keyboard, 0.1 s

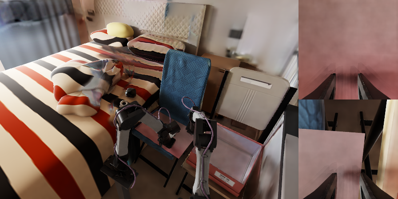R 320 883 746, 17 97 20, 81 -2 -58, 26. L 129 884 661, 24 93 28, 79 -2 -61, 25. Camera 911, 0 60 80, 100 0 0

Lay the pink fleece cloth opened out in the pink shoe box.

R> d1 r1
